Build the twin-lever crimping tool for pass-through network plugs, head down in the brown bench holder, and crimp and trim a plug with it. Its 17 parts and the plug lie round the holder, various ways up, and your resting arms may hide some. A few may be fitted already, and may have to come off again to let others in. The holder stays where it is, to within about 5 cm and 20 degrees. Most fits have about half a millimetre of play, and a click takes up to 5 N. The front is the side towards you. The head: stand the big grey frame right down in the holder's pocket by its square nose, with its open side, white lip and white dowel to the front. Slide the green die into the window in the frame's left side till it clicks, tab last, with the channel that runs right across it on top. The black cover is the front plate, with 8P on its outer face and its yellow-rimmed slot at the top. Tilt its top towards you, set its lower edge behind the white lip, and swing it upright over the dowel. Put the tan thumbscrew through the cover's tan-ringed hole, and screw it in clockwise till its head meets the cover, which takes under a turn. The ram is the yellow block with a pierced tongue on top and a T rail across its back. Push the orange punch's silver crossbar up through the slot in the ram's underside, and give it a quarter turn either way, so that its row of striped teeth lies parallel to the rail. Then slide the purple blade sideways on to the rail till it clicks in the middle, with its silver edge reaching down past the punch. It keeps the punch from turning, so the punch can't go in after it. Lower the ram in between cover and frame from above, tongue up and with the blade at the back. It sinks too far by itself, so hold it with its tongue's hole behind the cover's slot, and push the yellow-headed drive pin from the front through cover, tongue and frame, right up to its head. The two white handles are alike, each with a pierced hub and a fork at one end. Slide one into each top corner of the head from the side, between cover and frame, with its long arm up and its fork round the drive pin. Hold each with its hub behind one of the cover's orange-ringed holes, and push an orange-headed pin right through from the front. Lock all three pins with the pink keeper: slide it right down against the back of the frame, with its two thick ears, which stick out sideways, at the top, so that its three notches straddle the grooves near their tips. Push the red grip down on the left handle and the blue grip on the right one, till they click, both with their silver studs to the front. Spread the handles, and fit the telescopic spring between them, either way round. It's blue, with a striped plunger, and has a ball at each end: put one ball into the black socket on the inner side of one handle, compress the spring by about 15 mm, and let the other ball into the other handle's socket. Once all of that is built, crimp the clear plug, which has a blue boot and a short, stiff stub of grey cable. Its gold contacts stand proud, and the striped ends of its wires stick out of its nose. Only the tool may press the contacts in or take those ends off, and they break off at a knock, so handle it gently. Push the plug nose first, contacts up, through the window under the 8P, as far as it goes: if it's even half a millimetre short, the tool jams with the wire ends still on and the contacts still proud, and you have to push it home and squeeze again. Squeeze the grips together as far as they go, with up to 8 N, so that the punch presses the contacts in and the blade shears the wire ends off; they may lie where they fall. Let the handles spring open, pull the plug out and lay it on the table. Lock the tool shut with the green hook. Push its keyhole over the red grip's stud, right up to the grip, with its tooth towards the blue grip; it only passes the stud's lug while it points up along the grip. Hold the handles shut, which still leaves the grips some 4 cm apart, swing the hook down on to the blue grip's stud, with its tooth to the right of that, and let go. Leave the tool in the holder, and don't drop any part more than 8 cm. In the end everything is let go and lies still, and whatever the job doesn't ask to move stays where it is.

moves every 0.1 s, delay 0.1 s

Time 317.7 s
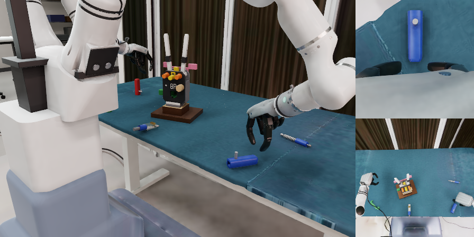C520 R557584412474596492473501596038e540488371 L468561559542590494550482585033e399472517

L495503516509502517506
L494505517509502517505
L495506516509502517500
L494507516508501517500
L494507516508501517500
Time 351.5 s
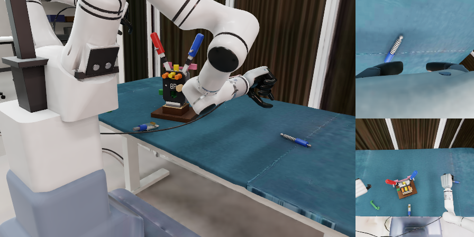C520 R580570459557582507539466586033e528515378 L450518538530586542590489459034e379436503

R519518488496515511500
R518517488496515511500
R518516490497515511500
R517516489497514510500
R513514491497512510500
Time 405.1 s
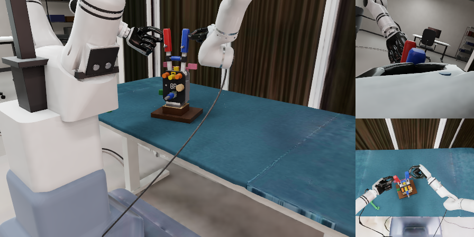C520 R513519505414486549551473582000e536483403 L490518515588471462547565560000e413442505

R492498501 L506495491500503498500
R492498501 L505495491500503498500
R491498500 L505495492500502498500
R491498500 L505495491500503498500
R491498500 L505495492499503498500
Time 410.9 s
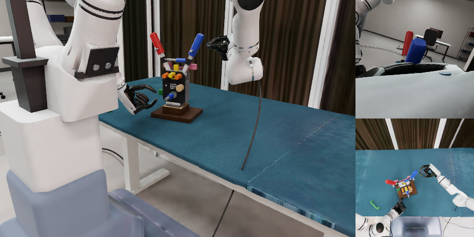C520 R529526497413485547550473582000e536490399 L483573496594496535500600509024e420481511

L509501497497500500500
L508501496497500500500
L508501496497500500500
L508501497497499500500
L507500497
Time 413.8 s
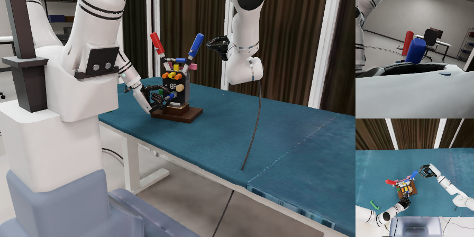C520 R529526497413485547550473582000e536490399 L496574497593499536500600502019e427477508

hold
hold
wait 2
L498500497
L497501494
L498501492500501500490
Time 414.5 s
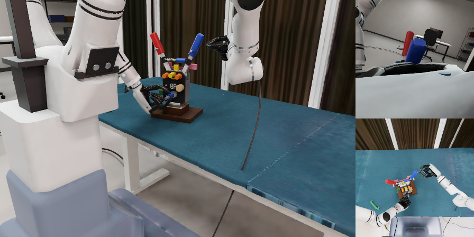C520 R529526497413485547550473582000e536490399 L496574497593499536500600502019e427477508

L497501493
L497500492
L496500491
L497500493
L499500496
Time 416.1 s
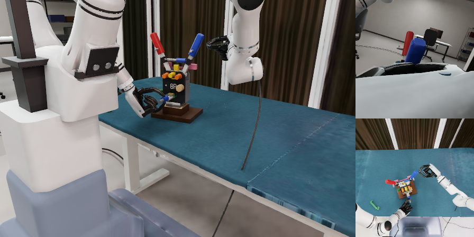C520 R529526497413485547550473582000e536490399 L491574486593499536500600502019e429481506

L498500495
L497500494
L497500492
L497500492
L498500494
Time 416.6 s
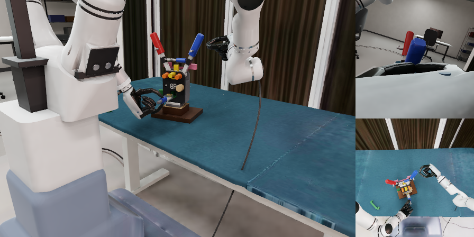C520 R529526497413485547550473582000e536490399 L490574483593499536500600502019e430483505

L499500496
hold
hold
hold
L492500507506504504490
L483500514511507508490
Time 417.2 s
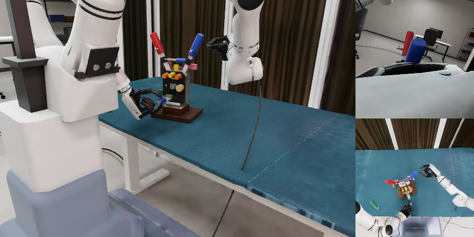C520 R529526497413485547550473582000e536490399 L489574482594500534499600504019e431483505

L478500520514507511490
L479499520515508510490
L480499519515508510490
L478500520514507510490
L480500519514508510490e506490494
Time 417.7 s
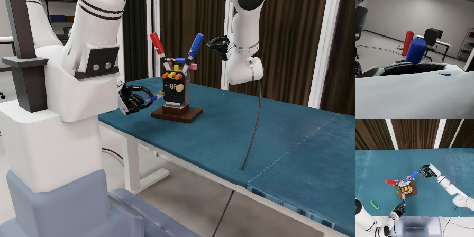C520 R529526497413485547550473582000e536490399 L479574490597510522484595528019e436475502

L479501520515508511490
L481501521514507510490
L483502521514507510490
L484503522514508510490
L486504522515508510490
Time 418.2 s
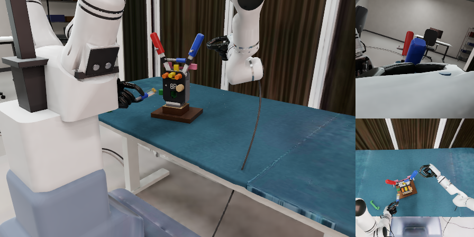C520 R529526497413485547550473582000e536490399 L469575500597523511474581553019e440471497

L489505525515507510490
L491507524514508510490e507505492
L493507527514508510490e505507494
L494508528515507510490
L496508529515507510490
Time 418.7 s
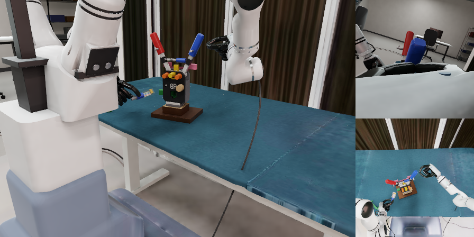C520 R529526497413485547550473582000e536490399 L464578511592539505471559575019e444474492

L498509528514508510490
L498509529514508510490
L498510529514507510490
L499510529514507509490
L499510528514508509490e500522495
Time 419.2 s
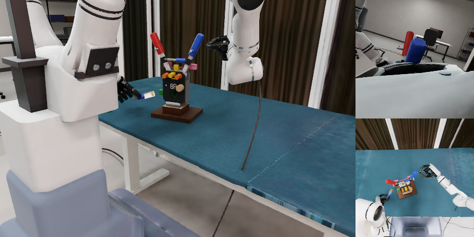C520 R529526497413485547550473582000e536490399 L463583525584554503475533591019e448480487

L498506517509505506490e498514500
L497505516508503505490
L498506519509504506490
L498505520509504505490
L498503512505502503490
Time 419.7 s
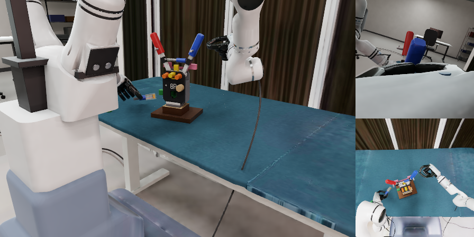C520 R529526497413485547550473582000e536490399 L463586534578563505482515597019e448488485

L498503509504502503490
L498503510505502503490
L498503511505502503490
L498502510504502503490e494506506
L498502510504501503490e494505508
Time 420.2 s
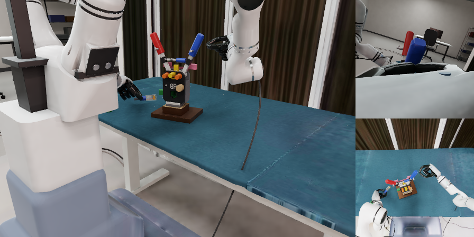C520 R529526497413485547550473582000e536490399 L463588539574567506486506599019e447492484

L499501510504501502490
L500501509504501502490
L498501506
L498500503
L498500503e497501505
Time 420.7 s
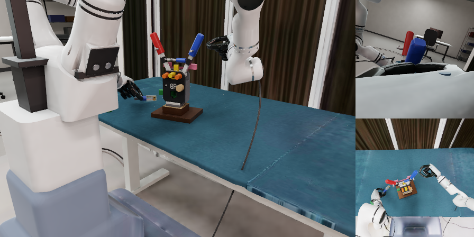C520 R529526497413485547550473582000e536490399 L463589541572569508488501599019e445494485

L498500503e497501505
L500499502
L500498502
L500499502
hold
hold
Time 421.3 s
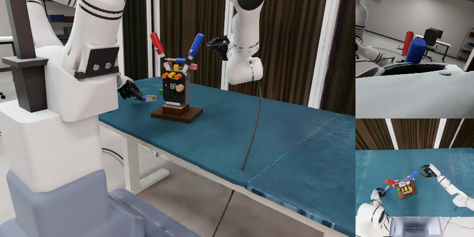C520 R529526497413485547550473582000e536490399 L463589542572569508488500599019e445495486

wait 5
L500504500
L500508500500500499490
L500510499
L499507499
L499506499e493506507
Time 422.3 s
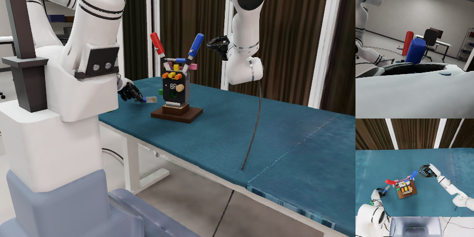C520 R529526497413485547550473582000e536490399 L463591542573568509488500599019e444497487

L499507500500500499490e491508508
L499507500
L500508500
L500506498
L499503499
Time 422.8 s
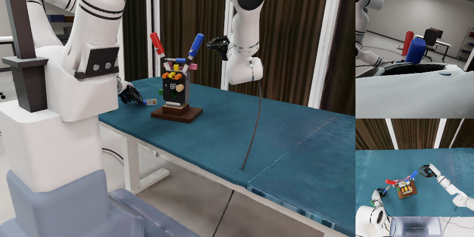C520 R529526497413485547550473582000e536490399 L463594542573567509487500599019e441500488

hold
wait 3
L500500499500500500520
L500500500500500500520
L500500500500500500515
L500500500500500500505
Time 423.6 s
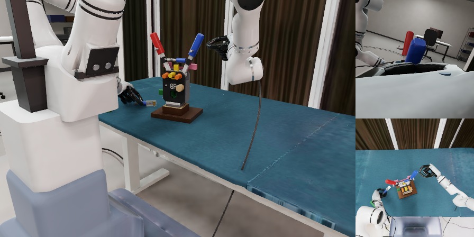C520 R529526497413485547550473582000e536490399 L463594542573567509488500599026e441501488

hold
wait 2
L490492499
L480483497
L478482498501503504500
L482485497502505507500
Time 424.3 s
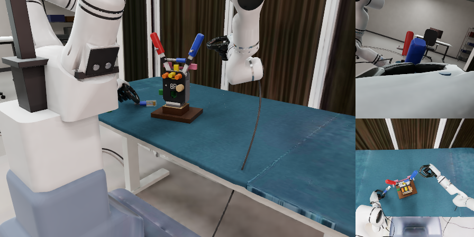C520 R529526497413485547550473582000e536490399 L458591541573568509488501599027e441498489

L484488496503507509521e498490508
L484491495503509511521e498492507
L483492496502508511534
L483493495503509512526
L485492495503510511532
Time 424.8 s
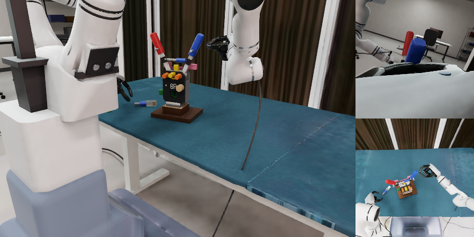C520 R529526497413485547550473582000e536490399 L449586539561579503502495600059e442494491

L483492494503510512522
L481494492503510514512
L481494492503511515500e501498500
L480498490503512515500e499501501
L480498491504512514500
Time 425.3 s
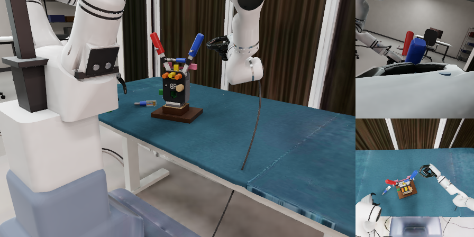C520 R529526497413485547550473582000e536490399 L440583536540592498522493597082e443493489

L479503489503512515505
L480506487503512515505
L481507487503512515513
L480508486503511515512e495510501
L483508488503510513511e493507506
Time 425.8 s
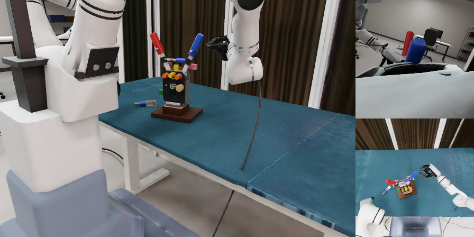C520 R529526497413485547550473582000e536490399 L430585530513599499544495590091e444498486

L486508490501507509508
L492510493501504506505
L495512496500502503500
L498510498e490503512
L499509499e488500516
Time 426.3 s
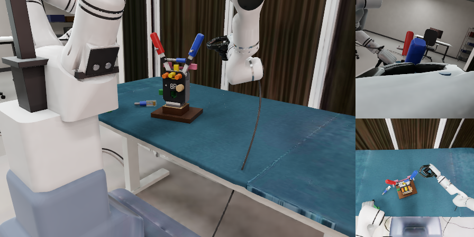C520 R529526497413485547550473582000e536490399 L425589527500600501553499585097e441502486

L501507501
L501507500
L500508499
L500508498e490502510
L500506499e489500513
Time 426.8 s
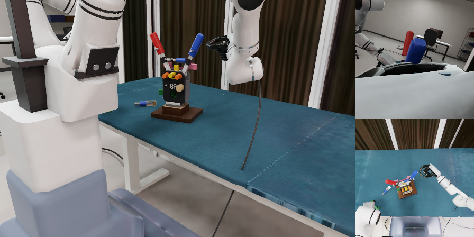C520 R529526497413485547550473582000e536490399 L425593527500600501554499584097e438503490

L501502501
hold
hold
hold
L501500500500500500481
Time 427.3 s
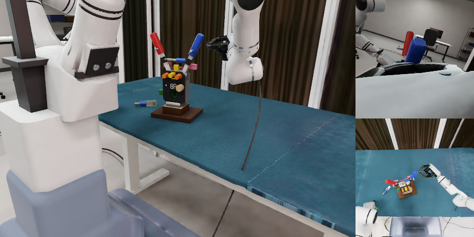C520 R529526497413485547550473582000e536490399 L425594527501600500553499585097e436503493

L501500500500500500481
L500500500500500500469
L500500500500500500480
L500501500500500500473e493499508
L500502500500500500482e491499510
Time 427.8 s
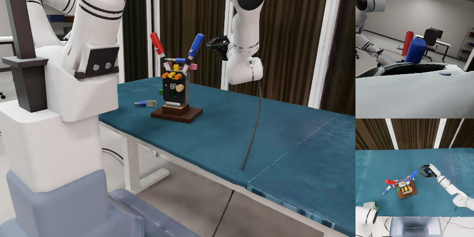C520 R529526497413485547550473582000e536490399 L425594527500600500553500585055e435503493

L500502501500499499477
L500502500500500500483
L500503499500500500481
L500504499500500501489
L499504498500501501488e493501506
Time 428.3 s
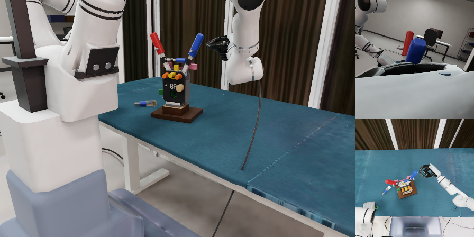C520 R529526497413485547550473582000e536490399 L425595527501600501553499585016e433503495

L499504498500501501489e491501507
L499504497499500500489
L498504497
L498504497
L498504497
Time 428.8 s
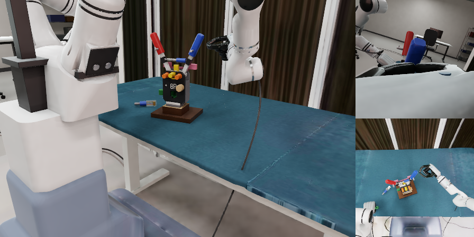C520 R529526497413485547550473582000e536490399 L425595528502600502553497585016e431503497

L498504496
L498504496
L498504497
L498504497
L498504496
L498504496
L498504496
L498504496
L498504496
L498504496
L498504496
L501500495
L504496494
L507495494
L508495497
L517497494500499501490
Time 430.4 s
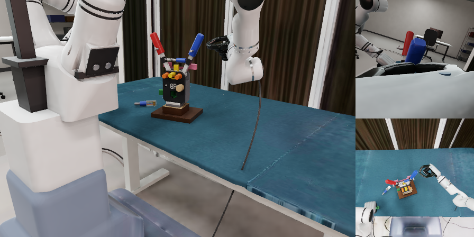C520 R529526497413485547550473582000e536490399 L427594526501600501553499585016e433501496

L526499491500498501490e509488498
L532499489e509488497
L532498490500498499490
L532498490500498499490
L533499489500498499490
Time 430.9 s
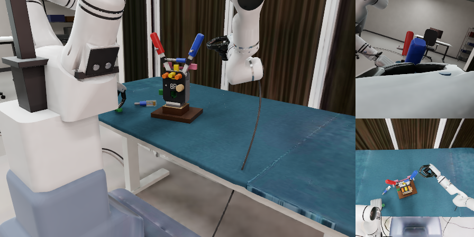C520 R529526497413485547550473582000e536490399 L440593521500600500550500586016e438496494

L530499491
L526499492500499500490
L520500493
L512500495e500499501
L509500496e499500502
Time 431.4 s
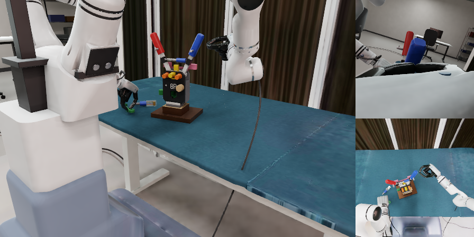C520 R529526497413485547550473582000e536490399 L452593518501600501548499587016e443492490

L509499497500499500490
L510499498
L509499498
L508499498
L508500497
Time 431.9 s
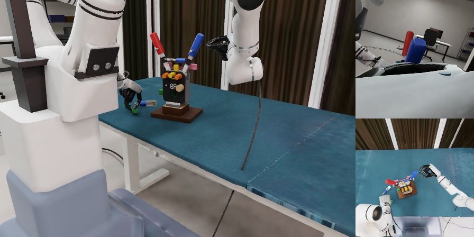C520 R529526497413485547550473582000e536490399 L456593516501600501547499588016e444492489

L508500497500499500490
L506500497
L503500499
hold
hold
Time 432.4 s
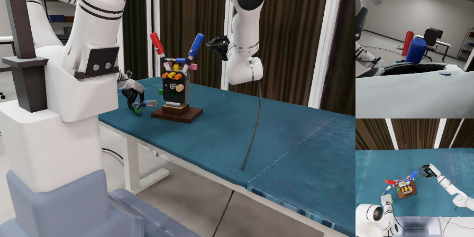C520 R529526497413485547550473582000e536490399 L459593515501600500546499589016e444492488

hold
L499501498500507501490
L498501495500514500490
L495501495500516501490
L494502495500516502490
L495502495500517501490
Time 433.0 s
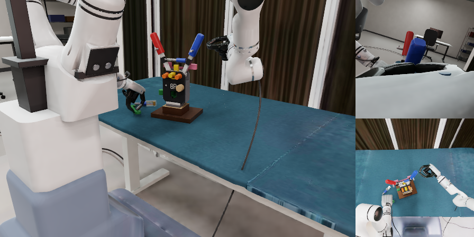C520 R529526497413485547550473582000e536490399 L459593513502600500562499579016e444493489

L494502495501517501490
L494502494501516501490
L495502494500516501490e490507509
L495504496500512501490e490506510
L496505500500507500490
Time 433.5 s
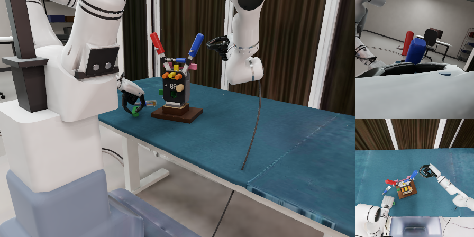C520 R529526497413485547550473582000e536490399 L458594510501600500581499558016e442496490

L499503501500503500514
L499501500500501500505
L499501499
hold
hold
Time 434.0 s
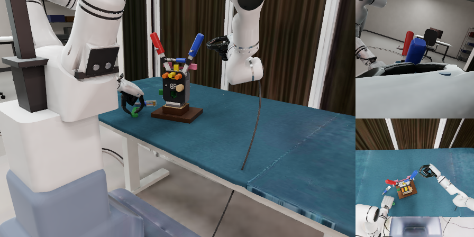C520 R529526497413485547550473582000e536490399 L457595511501600500584499555016e440497492

L498501499
L498501499500500501516
L499501499500500501516
L499500500500500500509
hold
hold
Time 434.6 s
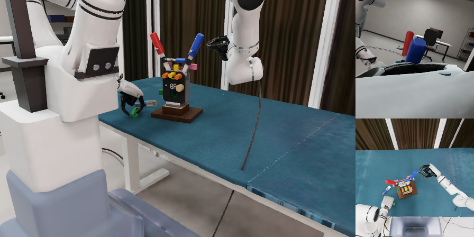C520 R529526497413485547550473582000e536490399 L457595510501600500584499555025e440497492

hold
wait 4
L500495500501501500500
L500490500501502500500
L502491503505508501500
L502494507509513502500
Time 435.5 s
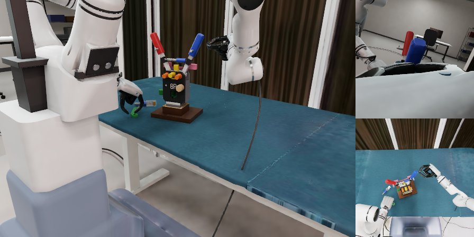C520 R529526497413485547550473582000e536490399 L456593510500600502585499552025e440496492

L502497506510515503500
L502497505510515503500e497505501
L502497505510516503500e495505503
L501498506510515502500
L501497507510515502500
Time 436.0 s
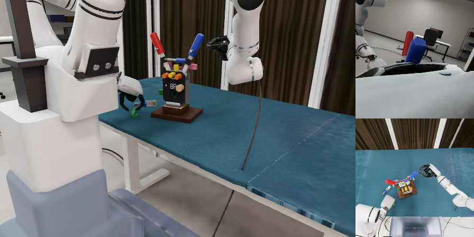C520 R529526497413485547550473582000e536490399 L457591513498598520596497527025e440499491

L501498505509515503500
L501498506510515503500e494503505
L501498505510515503500e492503508
L500498505506508501500
L501498503502503500500
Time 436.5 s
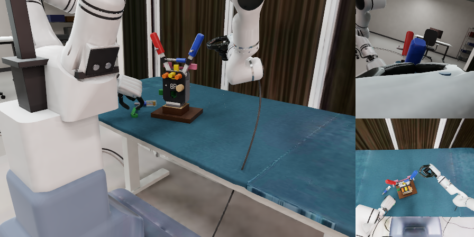C520 R529526497413485547550473582000e536490399 L457590516499593536600500502025e438502492

L501499501
hold
L502499501
L502499501
hold
hold
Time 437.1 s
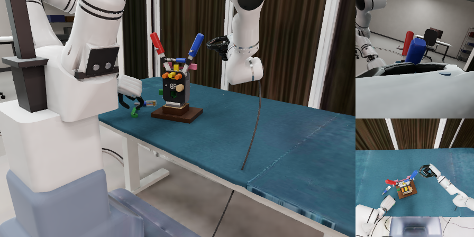C520 R529526497413485547550473582000e536490399 L457590516500593537600500500025e437502492

hold
hold
L500505502500500499496
L500509503
L498511502
L498508501
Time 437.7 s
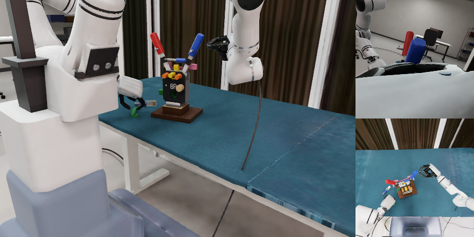C520 R529526497413485547550473582000e536490399 L458592517501593537600499500025e436503492

L498507501e492499509
L498508502e491499511
L499504502
L499504502
L499506502
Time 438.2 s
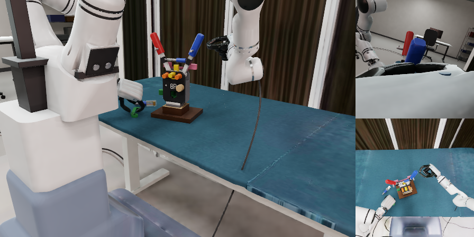C520 R529526497413485547550473582000e536490399 L457595518501593537600499500025e433504495

L498505501500499501493
L498504499500500501493e494498506
L499502499500500500492e494498507
hold
hold
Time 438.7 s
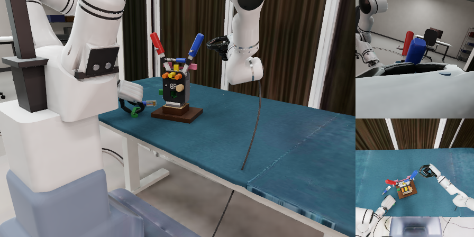C520 R529526497413485547550473582000e536490399 L457596518501593537600499500016e432504496

hold
hold
hold
L499501500500500500487
L500500500500500500487
L500500500500500500492
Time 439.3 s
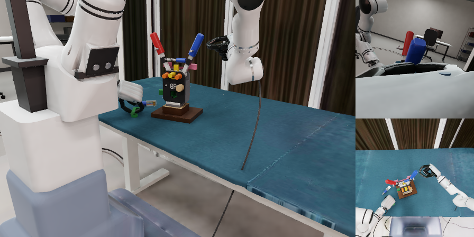C520 R529526497413485547550473582000e536490399 L457596519501593537600499500013e431503497

L500500499500500500492
L500500499500500500492
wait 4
L500488500
L500475500
L503471502502500499492
L503475502504500498492
L505473500509500496492
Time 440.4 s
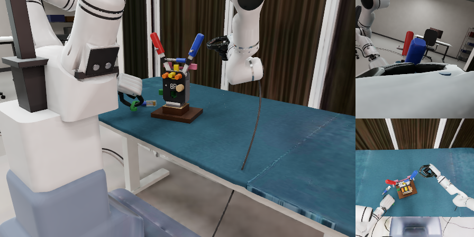C520 R529526497413485547550473582000e536490399 L457588518501592538600499500012e434499497

L507469499513500494492
L509466496515500492492e497505500
L509464495516499492492e495507501
L508464496515498491492
L508464496516499491492
